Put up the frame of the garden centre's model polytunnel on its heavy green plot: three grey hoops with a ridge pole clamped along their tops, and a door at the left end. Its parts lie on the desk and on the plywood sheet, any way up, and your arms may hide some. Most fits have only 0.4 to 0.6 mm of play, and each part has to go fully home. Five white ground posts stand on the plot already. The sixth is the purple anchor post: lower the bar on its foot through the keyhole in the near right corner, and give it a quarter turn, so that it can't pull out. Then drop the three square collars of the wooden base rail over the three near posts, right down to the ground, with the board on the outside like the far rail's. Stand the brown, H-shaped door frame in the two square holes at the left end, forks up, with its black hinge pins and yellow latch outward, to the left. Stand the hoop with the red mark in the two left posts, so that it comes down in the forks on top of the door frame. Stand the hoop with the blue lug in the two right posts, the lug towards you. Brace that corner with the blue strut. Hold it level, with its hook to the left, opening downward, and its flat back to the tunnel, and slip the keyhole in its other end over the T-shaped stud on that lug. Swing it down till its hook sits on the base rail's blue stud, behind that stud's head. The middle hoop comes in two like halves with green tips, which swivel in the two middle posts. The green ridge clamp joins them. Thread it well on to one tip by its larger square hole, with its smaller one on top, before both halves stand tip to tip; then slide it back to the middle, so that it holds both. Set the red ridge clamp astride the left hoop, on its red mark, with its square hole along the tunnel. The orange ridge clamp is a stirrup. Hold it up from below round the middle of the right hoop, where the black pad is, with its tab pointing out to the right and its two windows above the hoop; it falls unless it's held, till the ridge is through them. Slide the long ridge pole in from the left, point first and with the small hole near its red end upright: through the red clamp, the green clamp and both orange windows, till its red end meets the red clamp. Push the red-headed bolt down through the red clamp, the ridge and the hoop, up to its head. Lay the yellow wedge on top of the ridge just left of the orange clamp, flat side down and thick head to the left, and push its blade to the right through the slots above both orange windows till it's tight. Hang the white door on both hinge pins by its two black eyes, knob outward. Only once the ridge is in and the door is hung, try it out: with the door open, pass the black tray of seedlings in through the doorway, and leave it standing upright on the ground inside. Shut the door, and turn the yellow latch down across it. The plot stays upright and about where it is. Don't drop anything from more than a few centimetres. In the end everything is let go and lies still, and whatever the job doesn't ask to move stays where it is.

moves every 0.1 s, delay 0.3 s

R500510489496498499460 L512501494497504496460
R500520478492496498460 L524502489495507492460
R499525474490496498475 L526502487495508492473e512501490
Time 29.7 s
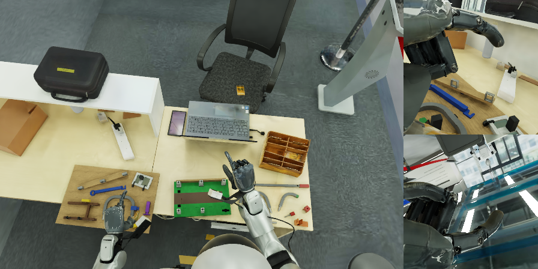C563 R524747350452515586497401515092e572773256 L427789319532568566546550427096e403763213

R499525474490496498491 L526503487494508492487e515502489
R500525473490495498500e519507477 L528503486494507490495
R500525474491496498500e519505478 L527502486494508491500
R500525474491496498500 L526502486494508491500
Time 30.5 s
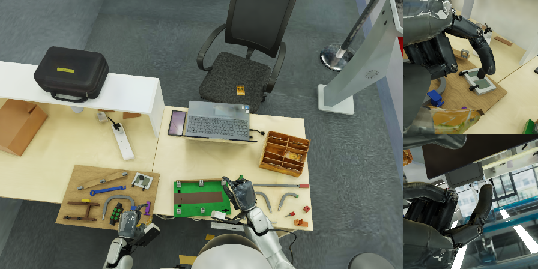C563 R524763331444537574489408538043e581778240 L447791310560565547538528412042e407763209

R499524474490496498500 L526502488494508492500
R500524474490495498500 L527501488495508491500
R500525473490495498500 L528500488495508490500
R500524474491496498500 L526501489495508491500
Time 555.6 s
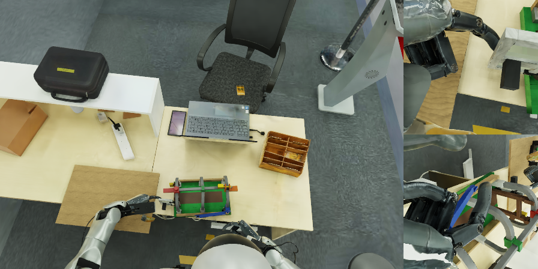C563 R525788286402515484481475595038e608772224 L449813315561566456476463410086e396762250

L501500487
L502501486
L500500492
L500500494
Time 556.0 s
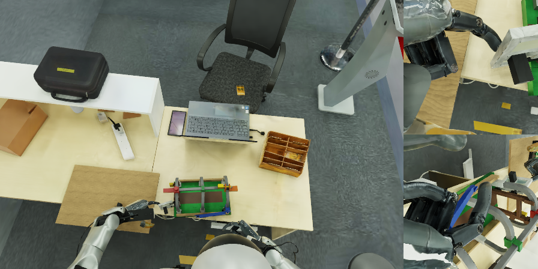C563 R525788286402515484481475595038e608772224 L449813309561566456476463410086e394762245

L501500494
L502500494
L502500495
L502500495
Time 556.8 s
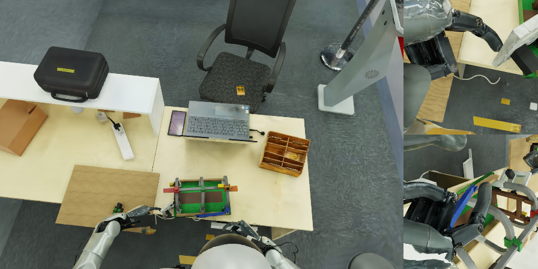C563 R525788286402515484481475595038e608772224 L451813303561566456476462411086e393762239

hold
hold
L489497508500498500500
L478494516500497501500
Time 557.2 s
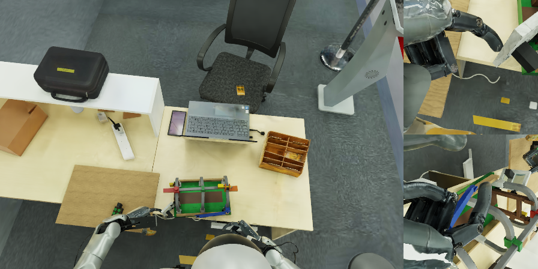C563 R525788286402515484481475595038e608772224 L451813302561566456476462411087e393762238

L471495511502491504460
L471496503504485505460
L474500492503483505464
L475502490502483505482
L475502490502483505495
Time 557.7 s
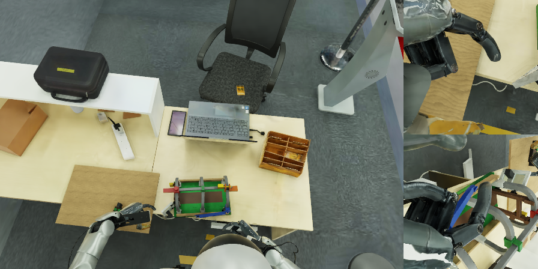C563 R525788286402515484481475595038e608772224 L443811307564569465487465407058e391760237

L476501490502483504500
L477501490502484504500
L477501491503484505500
L477501491503483505500
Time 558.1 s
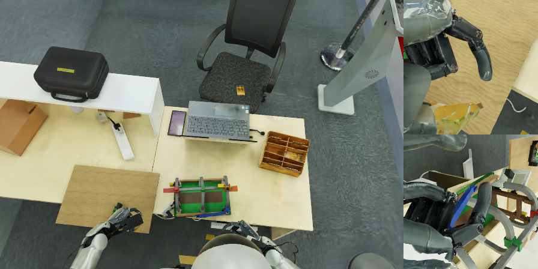C563 R525788286402515484481475595038e608772224 L432810306565575485514470406029e390758224

L477501491503483504500
L477501492503483504500
L477500492503483505500
L477500492503483505500
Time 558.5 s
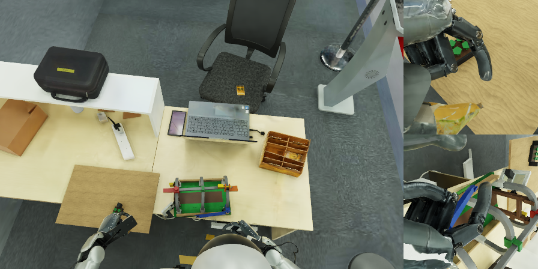C563 R525788286402515484481475595038e608772224 L421810303560580506539477411029e393756213

L477500493503483504500
L477500494503482504500
L477500494503482504500
L479500494503484504500
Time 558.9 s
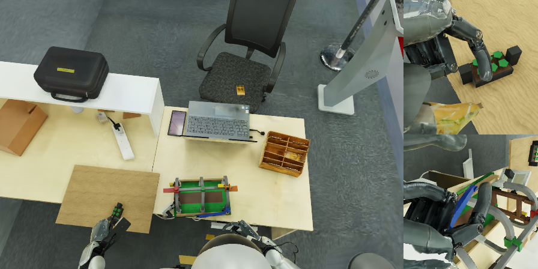C563 R525788286402515484481475595038e608772224 L411809301550583524561486422029e399756204

L482500495503487504500
L487500497503490503500
L491505500502492502500
L495508502501494501500
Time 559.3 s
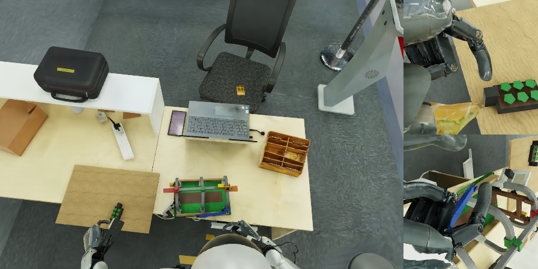C563 R525788286402515484481475595038e608772224 L401809299537584539579494439029e406757200

L497507504501496501500
L498505504501497501500
L498504504501497500500
L498505503500497500500
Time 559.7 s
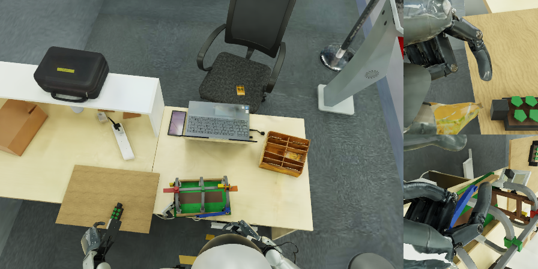C563 R525788286402515484481475595038e608772224 L398810299530584545585498447029e410759200

L498505503500497501500
L499504504501497501500
L500503503
L500501502
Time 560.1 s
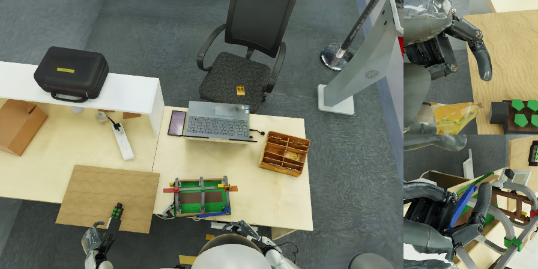C563 R525788286402515484481475595038e608772224 L396812300527584547587499451029e412761201

hold
hold
hold
L503506504
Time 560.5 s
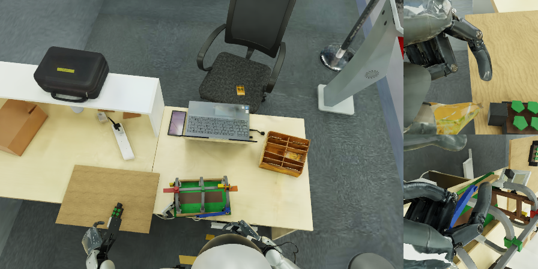C563 R525788286402515484481475595038e608772224 L396813300526584548588499453029e413762203

L505511506
L506511507
L503505505
L503504504
L503506504
L503506504
